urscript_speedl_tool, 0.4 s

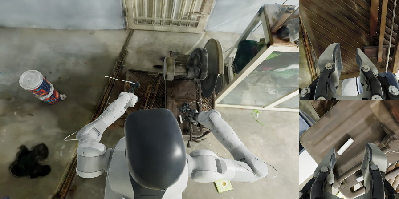R 270 1193 357, -46 81 36, 62 0 79, 46. L -87 1237 501, 13 90 41, 96 -1 -30, 24. Camera 1343, 2 93 37, 100 -2 0

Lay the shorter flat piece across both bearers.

speedl(in_tool([0.000, 0.000, 0.000, 0.00, 0.00, 0.00]), a=5) # right
rq_move(161) # right
speedl(in_tool([0.101, 0.117, 0.120, -0.01, -0.19, 0.01]), a=5) # left
rq_move(209) # left
